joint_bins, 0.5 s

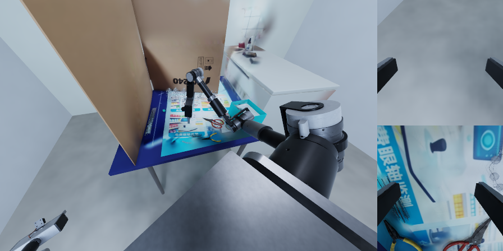R joints 144 -60 -103 -79 37 127 -34, 590 -463 87, 1 1 -100, 66 -75 -1, 66. L joints -82 -88 102 -101 14 47 -17, 647 416 -130, 74 1 -67, 0 -100 -2, 82. Torso joints 454. Base. Head -40 45. Camera 125 -52 657, 53 -46 -72, -65 -76 0

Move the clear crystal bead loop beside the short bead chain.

138 135 119 170 123 99 97 245 128 128 128 128 128 128 128 254 128 128 128 128 128 128
